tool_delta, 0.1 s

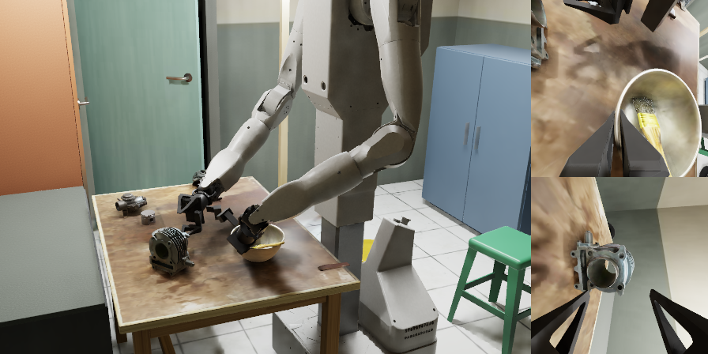R -268 768 1668, -32 17 -93, -8 -99 -16, 89. L -84 818 1605, -27 72 64, 66 -35 67, 8. Base. Camera 883, 0 34 94, 100 0 0

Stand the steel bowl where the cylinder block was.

R481523482506493513472 L500500500500500500492 B500500500
